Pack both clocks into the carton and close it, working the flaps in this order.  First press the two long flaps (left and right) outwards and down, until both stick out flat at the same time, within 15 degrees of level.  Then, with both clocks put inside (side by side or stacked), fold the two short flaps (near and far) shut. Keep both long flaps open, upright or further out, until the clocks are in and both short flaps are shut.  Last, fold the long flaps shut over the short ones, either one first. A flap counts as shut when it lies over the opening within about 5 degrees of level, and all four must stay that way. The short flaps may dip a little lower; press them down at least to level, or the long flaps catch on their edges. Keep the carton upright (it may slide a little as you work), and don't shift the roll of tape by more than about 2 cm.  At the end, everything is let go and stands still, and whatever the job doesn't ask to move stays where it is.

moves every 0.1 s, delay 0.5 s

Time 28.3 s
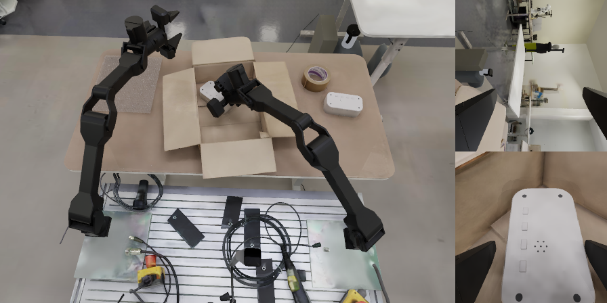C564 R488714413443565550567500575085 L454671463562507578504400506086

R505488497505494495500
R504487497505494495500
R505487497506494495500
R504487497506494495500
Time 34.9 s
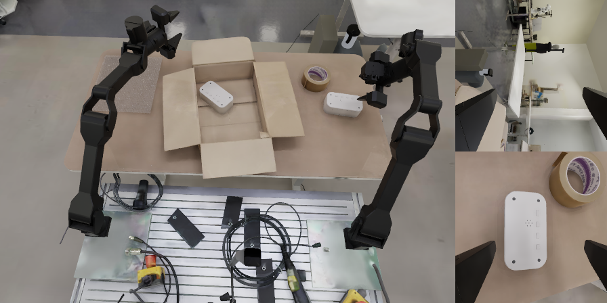C564 R615694406465589529517475595085 L454671463562507578504400506086

R499505500498500500500
R498511501
R498514501498500500500
R499516500497500501500
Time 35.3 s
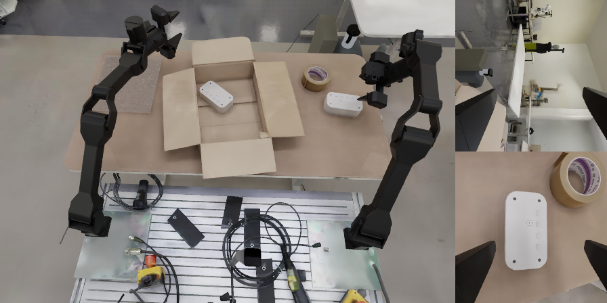C564 R615694406465589529516475596085 L454671463562507578504400506086

R499515501
R498515501498500500500
R498515501
R499514501498500500500
R499515501498501501500
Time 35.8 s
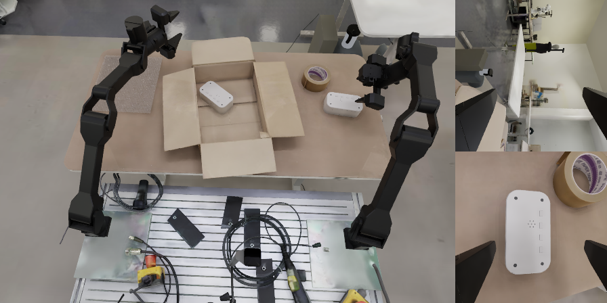C564 R614698407465590527516477596085 L454671463562507578504400506086

R499515501498501501500
R499515501498500500500
R499515501498500500500
R499515501498500501500
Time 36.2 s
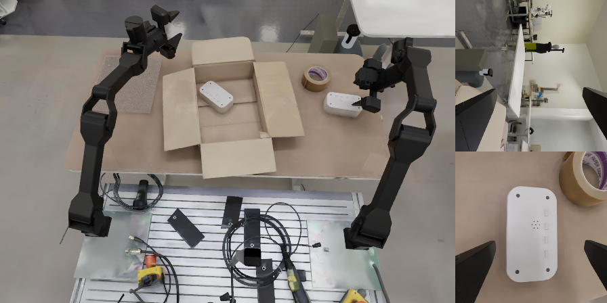C564 R614704407464590525516480597085 L454671463562507578504400506086

R498515501
R497515501498500500500
R496514502
R495513503
